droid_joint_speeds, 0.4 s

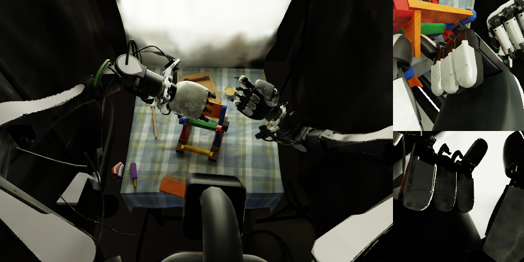R joints -48 -70 76 164 -68 -79, 415 -101 274, 29 11 95, -56 -78 26, 22, tips 45 96 67, 46 47 72, 24 75 6, 38 73 -9, 50 73 -26. L joints 13 -63 71 114 -57 1, 421 55 120, -10 2 -99, -21 -98 1, 5, tips 39 -88 68, 39 -55 70, 23 -73 11, 38 -73 -4, 48 -73 -18. Camera -12 25 755, 50 1 -86, 3 -100 1

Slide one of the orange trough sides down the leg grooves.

[0.00, 0.00, 0.00, 0.00, 0.00, 0.00, 0.80, 0.000, 0.000, 0.000, 0.000, 0.000, 0.000, 0.000, 0.000, 0.000, 0.000, 0.000, 0.000, 0.000, 0.000, 0.000, 0.04, 0.02, -0.03, -0.03, 0.03, 0.04, 1.00, 0.000, 0.000, 0.000, 0.000, 0.000, 0.000, 0.000, 0.000, 0.000, 0.000, 0.000, 0.000, 0.000, 0.000, 0.000]
